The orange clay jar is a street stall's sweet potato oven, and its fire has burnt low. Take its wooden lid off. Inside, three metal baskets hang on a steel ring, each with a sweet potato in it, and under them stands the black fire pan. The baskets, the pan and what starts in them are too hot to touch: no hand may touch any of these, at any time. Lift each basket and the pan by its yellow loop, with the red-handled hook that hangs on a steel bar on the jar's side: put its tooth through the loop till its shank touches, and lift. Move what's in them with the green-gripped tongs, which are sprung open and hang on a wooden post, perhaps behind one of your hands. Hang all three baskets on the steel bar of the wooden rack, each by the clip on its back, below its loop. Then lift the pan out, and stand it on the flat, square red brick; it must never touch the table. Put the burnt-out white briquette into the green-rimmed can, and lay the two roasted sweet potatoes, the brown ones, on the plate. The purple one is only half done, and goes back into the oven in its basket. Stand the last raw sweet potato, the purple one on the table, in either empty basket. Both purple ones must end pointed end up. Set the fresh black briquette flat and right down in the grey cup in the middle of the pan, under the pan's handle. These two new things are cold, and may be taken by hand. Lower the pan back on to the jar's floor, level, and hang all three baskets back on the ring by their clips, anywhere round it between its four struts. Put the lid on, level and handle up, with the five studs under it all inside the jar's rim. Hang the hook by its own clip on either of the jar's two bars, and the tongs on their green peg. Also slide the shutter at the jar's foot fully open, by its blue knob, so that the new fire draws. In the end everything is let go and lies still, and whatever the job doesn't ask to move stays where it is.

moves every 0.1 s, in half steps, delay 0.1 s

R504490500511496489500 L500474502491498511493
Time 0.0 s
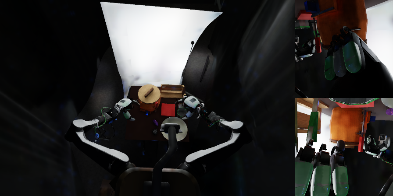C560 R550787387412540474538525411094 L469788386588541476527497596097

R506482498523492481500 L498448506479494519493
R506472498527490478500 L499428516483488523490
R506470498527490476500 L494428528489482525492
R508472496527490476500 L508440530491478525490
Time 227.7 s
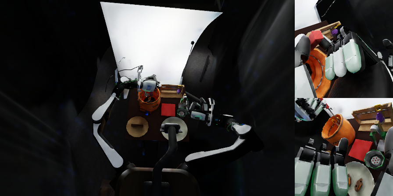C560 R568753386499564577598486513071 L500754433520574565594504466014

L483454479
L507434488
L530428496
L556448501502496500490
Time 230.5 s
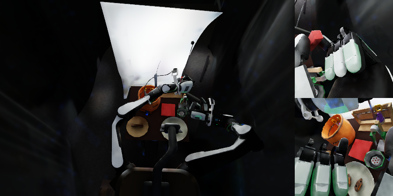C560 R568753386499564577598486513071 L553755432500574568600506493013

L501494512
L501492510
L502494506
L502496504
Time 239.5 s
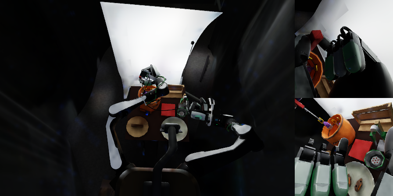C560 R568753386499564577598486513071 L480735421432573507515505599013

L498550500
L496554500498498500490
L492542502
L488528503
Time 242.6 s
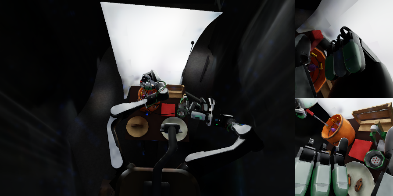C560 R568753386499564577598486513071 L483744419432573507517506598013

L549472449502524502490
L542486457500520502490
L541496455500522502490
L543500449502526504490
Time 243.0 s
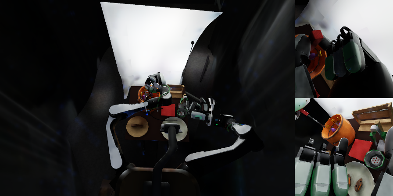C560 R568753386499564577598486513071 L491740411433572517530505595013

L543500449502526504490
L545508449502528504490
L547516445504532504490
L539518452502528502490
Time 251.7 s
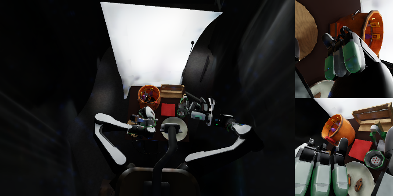C560 R568753386499564577598486513072 L476789371466594501525508597043

L486534493494486496505
L488528495496490498505
L492524494496492496505
L492522494496492496505
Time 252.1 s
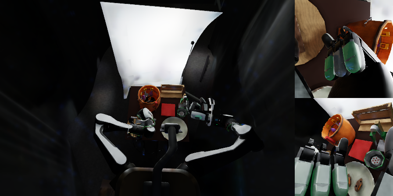C560 R568753386499564577598486513072 L474795369470595496518510598043

L492518496498494498505
L494512498498496500505
L496512496498496498505
L496512498498494496500
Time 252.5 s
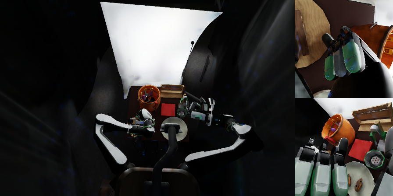C560 R568753386499564577598486513072 L473798368472596493514511598044

L496510498
L494508498
L496506498
L496506498498498500500
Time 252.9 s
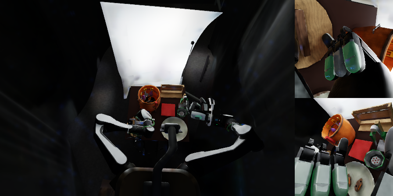C560 R568753386499564577598486513072 L472800368472596491512512598044

L498504500
L498504500
hold
hold
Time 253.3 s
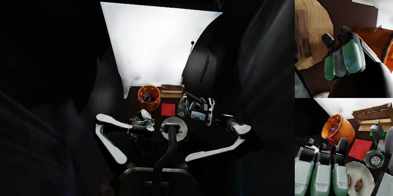C560 R568753386499564577598486513072 L472800368473596491512513598044

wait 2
L498514500
L498524500
L496524498
L498520498
L498518500
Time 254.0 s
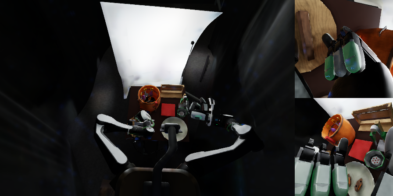C560 R568753386499564577598486513072 L472804368473596491511513599044

L498518500
L498512498
L500510498
L500510500
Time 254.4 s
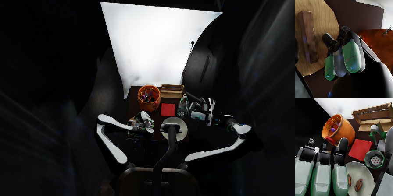C560 R568753386499564577598486513072 L471807368473596491511513598044

L498512500
L498510500
L498506500
hold
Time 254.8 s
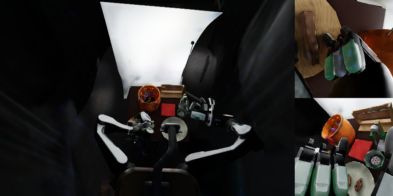C560 R568753386499564577598486513072 L471808368473596491512513598044

L500502500500500500460
L500502500500500500460
L500500500500500500468
L502500500500500500486
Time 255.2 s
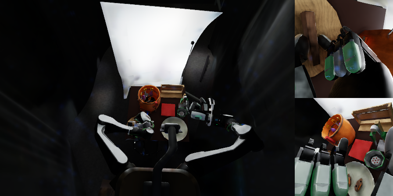C560 R568753386499564577598486513072 L471809368473596490511513598013

L500498500500500500491
L500498500500500500491
L500500500500500500491
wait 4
L498478502
L496458502
L500442508502504498491
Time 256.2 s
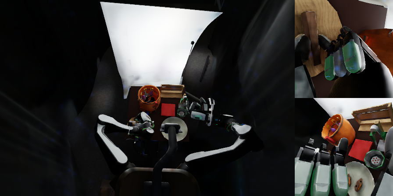C560 R568753386499564577598486513072 L472806366473596489513515598013

L501436514504506500491
L503418520504514500491
L505402522502524498491
L506388528504528496491
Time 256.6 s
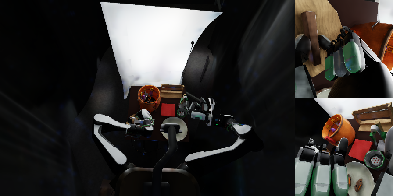C560 R568753386499564577598486513072 L474792369470595492524516596013

L502382528506528496491
L504386536506530496491
L511392543504532494491
L517410559504530494491
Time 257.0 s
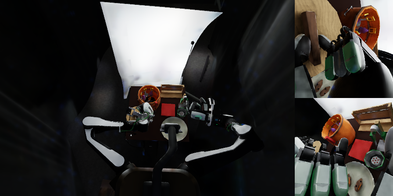C560 R568753386499564577598486513072 L476772374468595499547517587013

L520424573506530492491
L525452577504528494491
L529470576502524494491
L528482568500522496491
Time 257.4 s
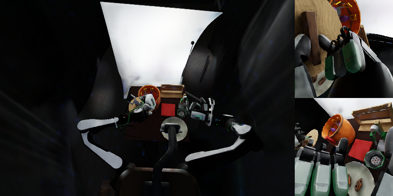C560 R568753386499564577598486513072 L480762387470595507565515575013

L530488568500520496491
L534492572502522496491
L534494574502522498491
L534498574502522498491
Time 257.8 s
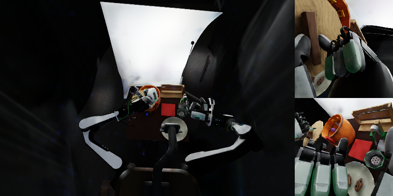C560 R568753386499564577598486513072 L486761400472595512576514563013

L536502574500524496491
L534504566500520496491
L527508556500514496491
L525510545502512498491
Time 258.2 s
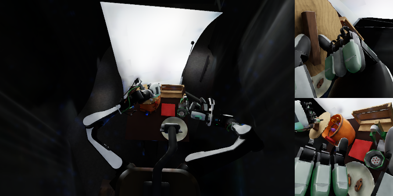C560 R568753386499564577598486513072 L491762413475595516585514550013

L522512535502510496491
L515508523502508498491
L509512516500506498491
L507514510
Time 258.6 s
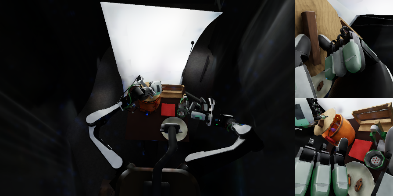C560 R568753386499564577598486513072 L494764417477596518589513545013

L504516508500504500491
L504514508
L504512506500504500491
L504512506
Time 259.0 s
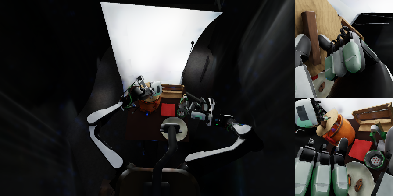C560 R568753386499564577598486513072 L495767418477596518590513542013

L502508506500502498491
L502506506
L500502504
L502500504
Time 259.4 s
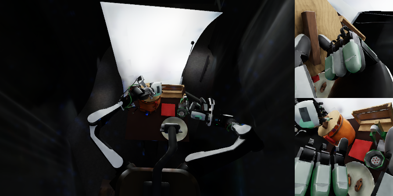C560 R568753386499564577598486513072 L495769419478596518590513541013

hold
L502498504
hold
hold
hold
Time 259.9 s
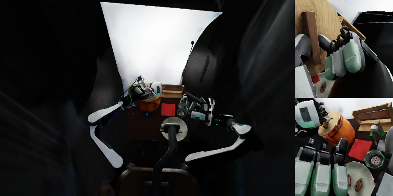C560 R568753386499564577598486513072 L495769419478596518590513541013

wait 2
L496506498500502500491
L494512496
L490518495
L490516497
L490514499
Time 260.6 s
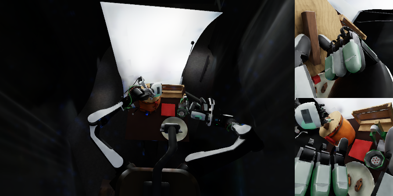C560 R568753386499564577598486513072 L495772419478596519591513540013

L494514500
L496514500
L496514500
L498508500
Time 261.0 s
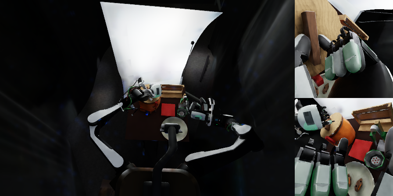C560 R568753386499564577598486513072 L495774419478596519591513540013

L498504500
hold
hold
L496500500500500502522
L498500500500500502522
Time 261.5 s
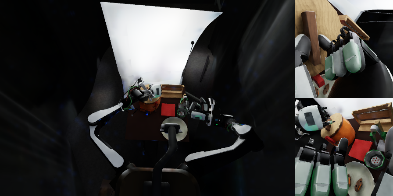C560 R568753386499564577598486513072 L494774419478596519591513540013

L498500500500500500516
L500502498500500500510
L500502498500500500507
L500502498500502500506
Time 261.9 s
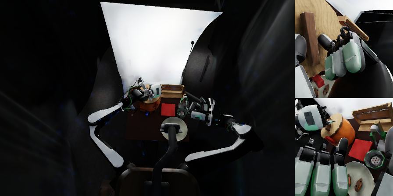C560 R568753386499564577598486513072 L494774419478596520591513540024

L500502498500500500505
L498502498500500500505
hold
hold
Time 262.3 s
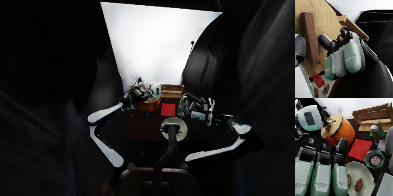C560 R568753386499564577598486513072 L494774419478596520591512540025

hold
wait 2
L497474490
L493448480502502500500
L492436458516512499505
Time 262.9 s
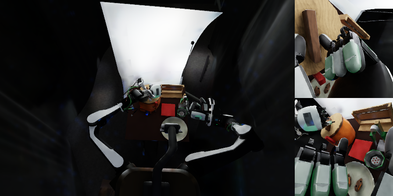C560 R568753386499564577598486513072 L494771417478595520591513539025

L489438441526518498505
L481466423526518500505
L475484421526518500505
L476496435520514501505
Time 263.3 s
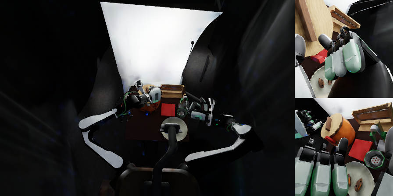C560 R568753386499564577598486513072 L494761404483590540596506528026

L476516439516512503506
L478530439520516505506
L483530449512512503505
L484544463512516505505
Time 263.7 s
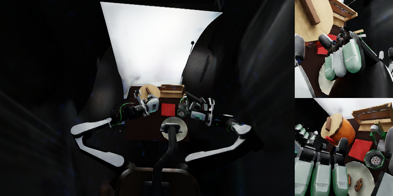C560 R568753386499564577598486513072 L491766393485584552598506518028

L488554475522522505505
L491578477516524505506
L493586480512528505505
L495562490510522505505
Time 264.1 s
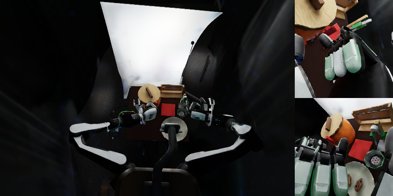C560 R568753386499564577598486513072 L490777389493575565600507503029

L498562492508522504505
L502568492510526501505
L500564492508520502505
L498562492506518502506
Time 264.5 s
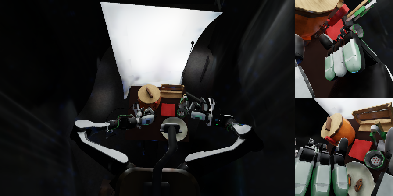C560 R568753386499564577598486513072 L488788388501570571599510489029

L504556492506520500505
L504552494506520502505
L502542496504514502505
L502532498504510500505
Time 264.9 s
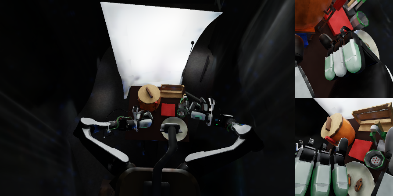C560 R568753386499564577598486513072 L488796387509567573597511478030

L504528498504510500505
L504526496504508500500
L504522498502508500500
L504520496502508498500
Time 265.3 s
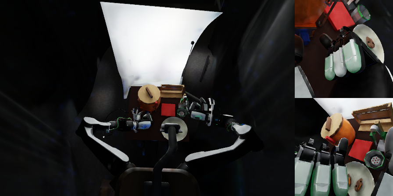C560 R568753386499564577598486513072 L489800386514565575595512472031

L502518498502506500500
L502514498
L504510498500502500500
L502508498502502498500
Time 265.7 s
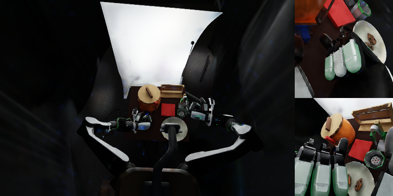C560 R568753386499564577598486513072 L489803386516564575595512470031

L502508498
L502508498500502500500
L502504500
hold
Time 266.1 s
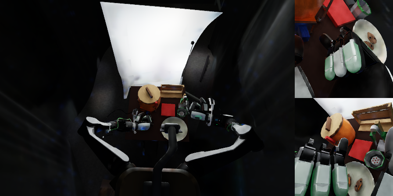C560 R568753386499564577598486513072 L488803386517563575594512469031

hold
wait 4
L504508508
L507514516
L507514516
